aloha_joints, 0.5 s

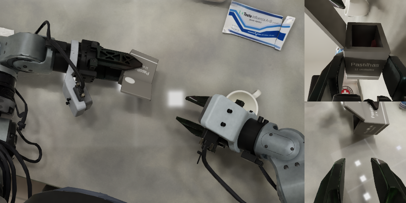R joints -25 -58 21 -24 32 25 52, 224 -64 88, 12 82 -57, 99 -16 -2, 30. L joints -37 26 10 41 49 -90 -38, 263 45 64, 18 -95 -26, -27 21 -94, 42. Camera 157 8 710, 10 -2 -99, 31 -95 5
[-0.646, 0.456, 0.170, 0.711, 0.852, -1.571, -0.662, 0.51, -0.442, -1.011, 0.364, -0.415, 0.550, 0.428, 0.914, 0.37]

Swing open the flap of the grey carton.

[-0.619, 0.534, -0.083, 0.176, 1.968, -1.261, 0.490, 0.38, -0.435, -1.058, 0.346, -0.295, 0.520, 0.287, 1.054, 0.41]
